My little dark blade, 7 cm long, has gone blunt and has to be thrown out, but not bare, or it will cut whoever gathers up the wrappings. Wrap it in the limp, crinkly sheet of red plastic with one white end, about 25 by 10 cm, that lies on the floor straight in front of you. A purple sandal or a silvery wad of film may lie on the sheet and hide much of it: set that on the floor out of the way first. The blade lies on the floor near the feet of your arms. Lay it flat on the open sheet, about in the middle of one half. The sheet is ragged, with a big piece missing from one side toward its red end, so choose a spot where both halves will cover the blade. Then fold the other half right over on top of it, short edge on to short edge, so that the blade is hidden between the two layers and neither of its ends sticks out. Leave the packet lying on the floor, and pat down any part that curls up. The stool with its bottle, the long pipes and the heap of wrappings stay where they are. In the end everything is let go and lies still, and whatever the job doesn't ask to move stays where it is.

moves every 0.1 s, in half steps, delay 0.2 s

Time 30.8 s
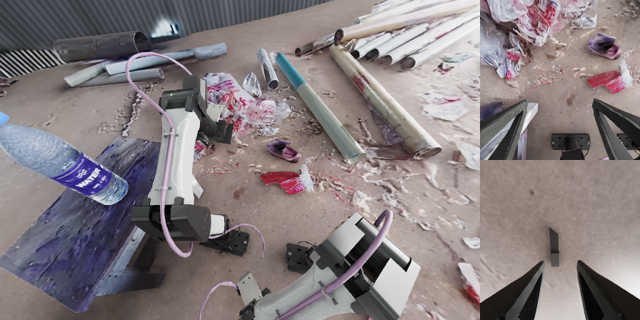C553 R498674231502600500583498556045 L469606355510589545597502475090

R491522495
R491522495
R491524495
R493522496
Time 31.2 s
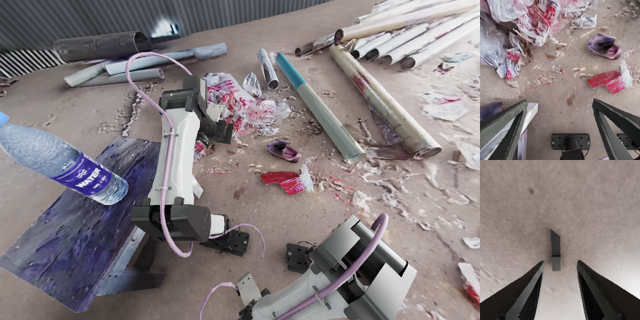C553 R497676231502600500583498556045 L469606355510589545597502475090

R493524496
R493524496
R493522496
R500500500
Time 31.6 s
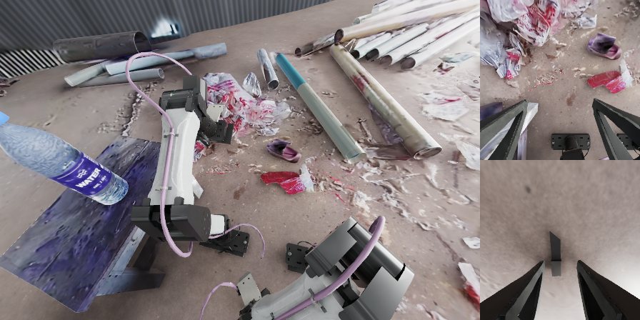C553 R497678231502600500583498556045 L469606355510589545597502475090

hold
R500498500
hold
R500500500500500500465
R500500500500500500465
R500500500500500500482
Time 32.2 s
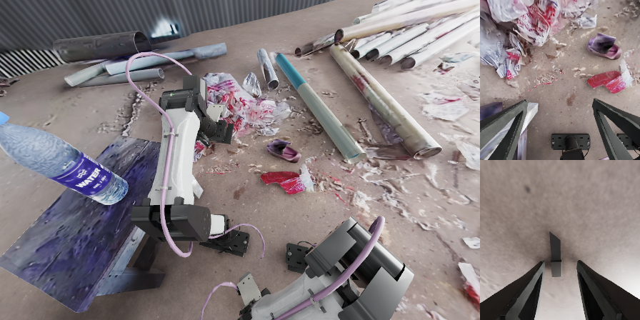C553 R497678231502600500583498556028 L469606355510589545597502475090

hold
hold
hold
R498464499500498500505
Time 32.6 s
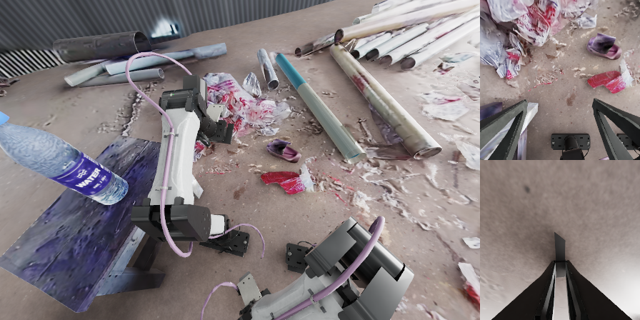C553 R497678231502600500583498556013 L469606355510589545597502475090

R498430499
R501396523499494502500
R500380546498492503500
R516410594501490498500
R531444625504486493500
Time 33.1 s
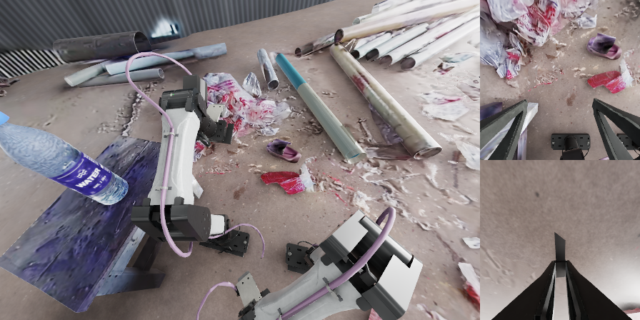C553 R496666233499600498583502556013 L469606355510589545597502475090

R538472641505482491500
R544486642505476491500
R546490638502472492500
R545490636501468494500
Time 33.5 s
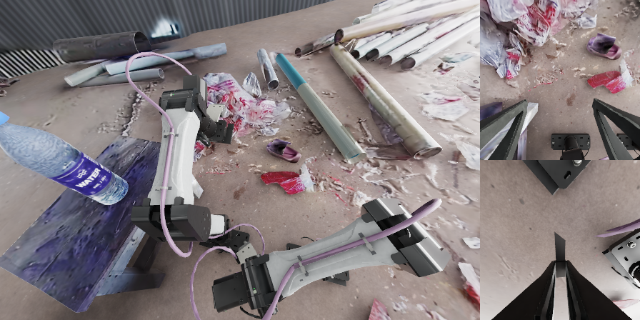C553 R500658255499600499585501553013 L469606355510589545597502475090

R551492630500452496500
R556494625500436496500
R563498620499424497500
R567498618498416499500
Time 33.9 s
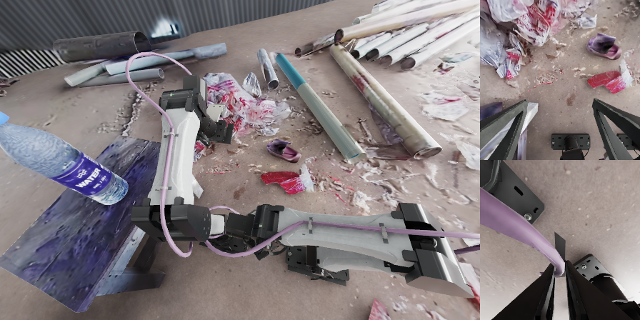C553 R508656279501600499582499557013 L469606355510589545597502475090

R568500616499412502500
R567500618499410502500
R561500624500410504500
R558498634505412507500
